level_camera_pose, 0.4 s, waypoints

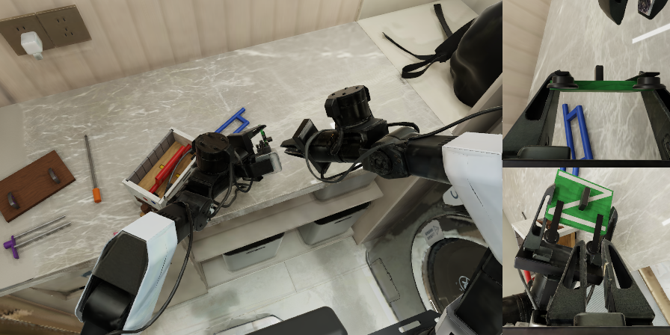R 76 561 389, -63 65 43, 58 76 -29, 15. L 31 595 427, 62 27 73, 33 76 -56, 66. Camera 675, 0 85 52, 100 0 0
R519640347437565543558576471015 L508649357562527573533576444066

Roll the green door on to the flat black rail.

R520640349434564539569572498015 L507649357562527573533576444025
